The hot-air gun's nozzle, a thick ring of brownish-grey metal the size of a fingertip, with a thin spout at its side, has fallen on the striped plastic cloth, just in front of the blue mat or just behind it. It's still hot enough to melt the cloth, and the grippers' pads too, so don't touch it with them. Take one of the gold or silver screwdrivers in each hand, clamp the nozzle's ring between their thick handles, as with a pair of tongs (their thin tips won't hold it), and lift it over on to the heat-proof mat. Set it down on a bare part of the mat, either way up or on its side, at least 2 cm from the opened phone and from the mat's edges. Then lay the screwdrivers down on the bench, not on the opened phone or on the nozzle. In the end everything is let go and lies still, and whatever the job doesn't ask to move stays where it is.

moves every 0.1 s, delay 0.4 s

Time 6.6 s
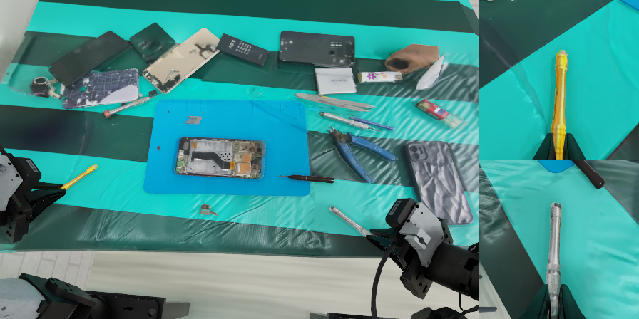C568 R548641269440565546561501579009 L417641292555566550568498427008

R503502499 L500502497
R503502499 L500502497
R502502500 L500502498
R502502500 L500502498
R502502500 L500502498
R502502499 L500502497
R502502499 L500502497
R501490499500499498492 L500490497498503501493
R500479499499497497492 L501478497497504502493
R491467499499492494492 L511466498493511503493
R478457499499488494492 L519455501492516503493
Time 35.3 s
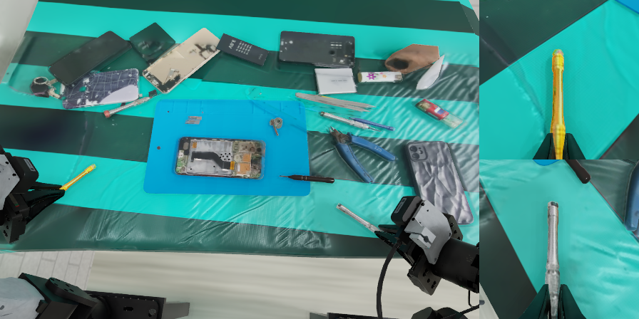C568 R551641271444567548560494580009 L417641292557567548567496426008

R492501494497500504492 L502500499
R494501495497500503492
R497501496
R499501497
R500501498
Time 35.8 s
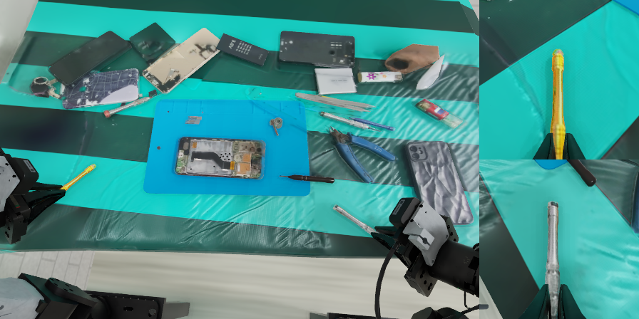C568 R549641270441565547561497580009 L417641292557565550568496427008

hold
hold
hold
R501500500500500499527 L499500499499500501529
R501500500500500499527 L499500499499500501529
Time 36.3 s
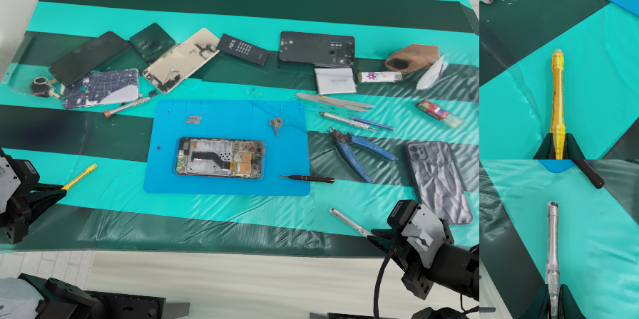C568 R548641269439565546561500580009 L417641292558564550568497426008

R501500500500500499521 L499500499499500501521
hold
hold
hold
R501493501 L500493500
R501485501 L500485500
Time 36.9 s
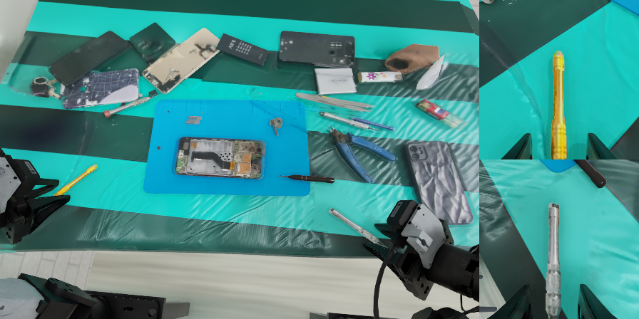C568 R548641269439565546560501580035 L417641292557565550568498426036

R500466501500500500524 L500466500500500499524
R501450502500500501524 L501450500499500498524
R498436500499500502540 L501436500499500498540
R494431496497500505530 L504430498498500496530
R490452492495500507516 L508451496497500494516
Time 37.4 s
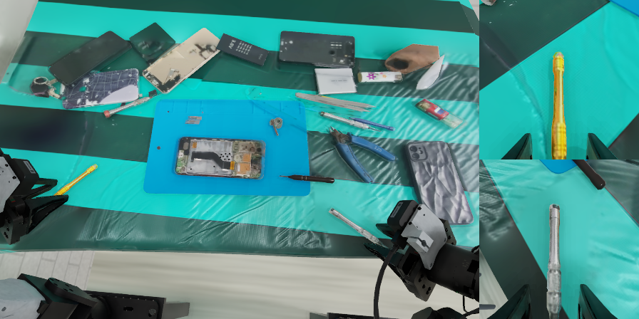C568 R549638269441566546560498580046 L417638292556566550567499426047

R489474491494500508500 L511473495496500492500
R489492492494500508500 L511492494496500492500
R494496496497500505500 L507496496497500494500
R498497500 L504497498498500496500
R499497501 L503498499498500496500
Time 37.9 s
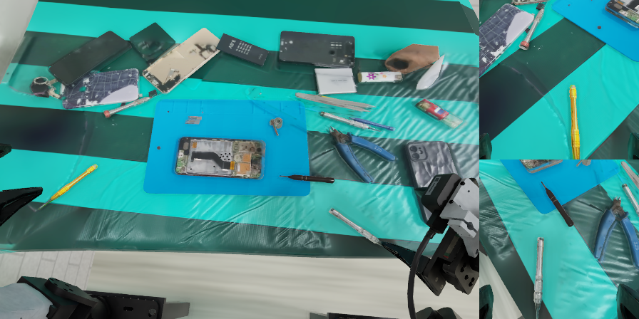C568 R550618270443567548560495580088 L415617293553567552567503426088

R500497502
R501497502
R501497503 L498500502
R501498502 L498500501
R500499502 L499500501
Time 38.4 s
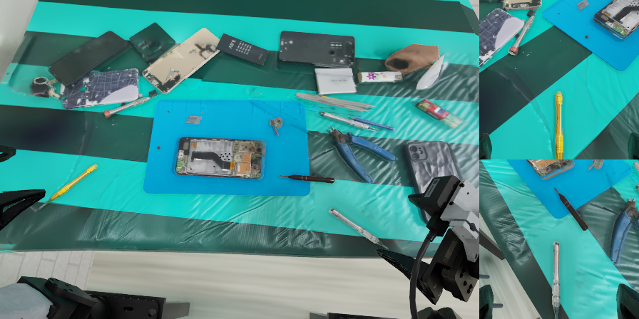C568 R548617268440566545560500580088 L417616291557566550567498426088

hold
hold
hold
hold
hold
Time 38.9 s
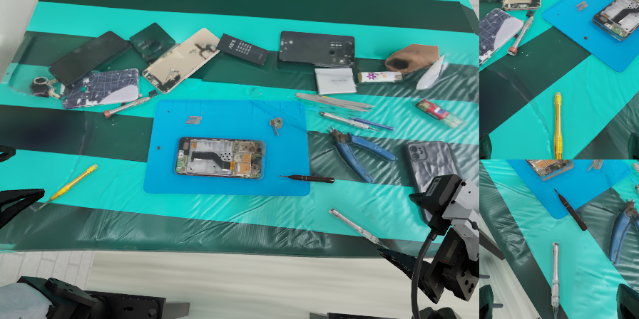C568 R548617268440566545560500580088 L417616292557565549567497426088

hold
hold
hold
hold
hold
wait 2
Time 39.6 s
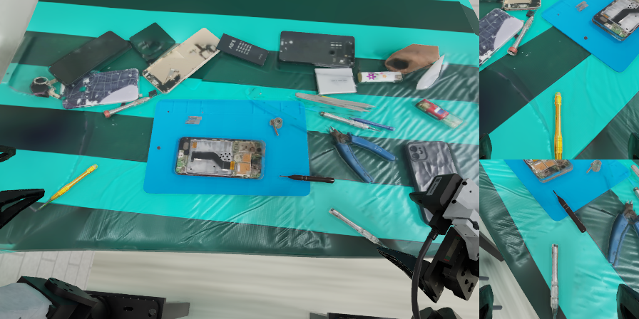C568 R548616269440565546560499580088 L417616292557565549567497426088

hold
hold
hold
hold
hold
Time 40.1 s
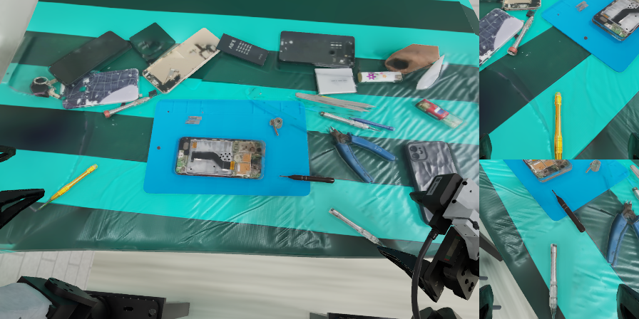C568 R548616269440565546560499580088 L417616292557565549567497426088

done
